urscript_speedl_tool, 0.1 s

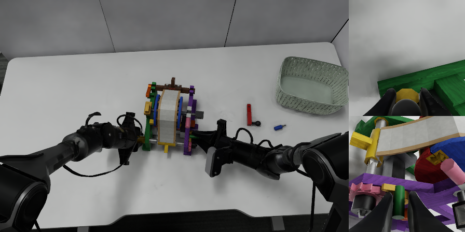R 51 780 306, -81 34 47, 6 -76 65, 13. L -124 811 312, 28 91 31, 11 -35 93, 20. Camera 861, -2 90 43, 100 2 0

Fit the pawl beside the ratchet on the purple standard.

speedl(in_tool([-0.002, 0.002, 0.004, 0.00, 0.00, 0.00]), a=5) # right
rq_move(224) # right
speedl(in_tool([0.000, 0.000, 0.000, 0.00, 0.00, 0.00]), a=5) # left
rq_move(255) # left
